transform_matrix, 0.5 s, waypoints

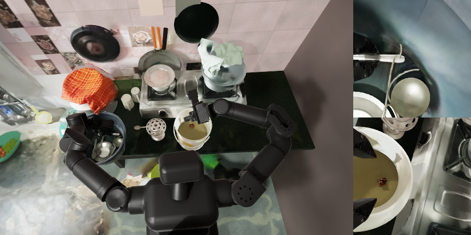R 452 -108 265, 39 10 -92, 26 -97 0, 70. L 493 456 26, 9 -23 -97, -99 6 -11, 10. Camera -97 5 1289, 48 -1 -88, -6 -100 -2
right matrix: 0.885 0.259 0.387 0.452 0.237 -0.966 0.105 -0.108 0.400 -0.001 -0.916 0.265; gripper: 0.070
left matrix: -0.081 -0.993 0.089 0.493 -0.971 0.058 -0.232 0.456 0.225 -0.105 -0.969 0.026; gripper: 0.010

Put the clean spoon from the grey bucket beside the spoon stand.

right matrix: 0.885 0.259 0.387 0.453 0.237 -0.966 0.105 -0.109 0.401 -0.001 -0.916 0.265
left matrix: -0.077 -0.993 0.088 0.484 -0.972 0.055 -0.229 0.463 0.223 -0.103 -0.969 0.077; gripper: 0.000
